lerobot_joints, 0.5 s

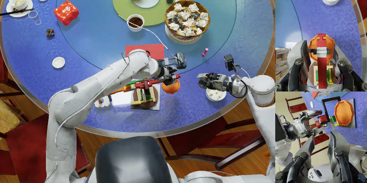R joints -116 12 124 -97 77 29 55, 453 -282 274, 43 76 -49, -27 -41 -87, 25. L joints -29 -93 36 -64 -34 -30 -26, 485 -180 214, 11 -68 -73, -99 -16 0, 45. Camera 58 -22 1139, 36 1 -93, 1 -100 -1
{"right_j1.pos": -115.5, "right_j2.pos": 11.8, "right_j3.pos": 124.2, "right_j4.pos": -96.7, "right_j5.pos": 76.6, "right_j6.pos": 29.1, "right_j7.pos": 54.6, "right_grip.pos": 20, "left_j1.pos": -29.0, "left_j2.pos": -92.6, "left_j3.pos": 35.6, "left_j4.pos": -64.3, "left_j5.pos": -34.3, "left_j6.pos": -30.2, "left_j7.pos": -25.9, "left_grip.pos": 36}

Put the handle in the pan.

{"right_j1.pos": -122.7, "right_j2.pos": 22.4, "right_j3.pos": 123.1, "right_j4.pos": -88.9, "right_j5.pos": 70.6, "right_j6.pos": 17.9, "right_j7.pos": 52.8, "right_grip.pos": 21, "left_j1.pos": -33.0, "left_j2.pos": -87.3, "left_j3.pos": 35.4, "left_j4.pos": -69.2, "left_j5.pos": -35.1, "left_j6.pos": -31.6, "left_j7.pos": -27.3, "left_grip.pos": 36}
